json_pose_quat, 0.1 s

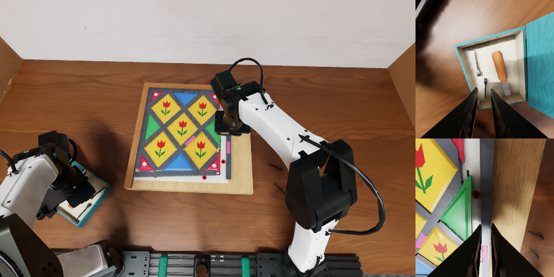R 389 -76 99, 18 0 -98, -3 -100 -1, 14. L 185 359 61, -10 10 -99, 71 71 0, 20. Camera 48 -1 751, 43 -1 -90, 1 -100 2
{"right": {"position": [0.389, -0.076, 0.099], "rotation": [0.002, -0.996, 0.013, -0.090], "gripper": 0.014}, "left": {"position": [0.185, 0.359, 0.061], "rotation": [0.065, -0.382, -0.921, -0.026], "gripper": 0.020}}

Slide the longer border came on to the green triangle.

{"right": {"position": [0.399, -0.077, 0.093], "rotation": [-0.001, -0.996, 0.012, -0.085], "gripper": 0.000}, "left": {"position": [0.184, 0.359, 0.061], "rotation": [0.066, -0.382, -0.921, -0.027]}}
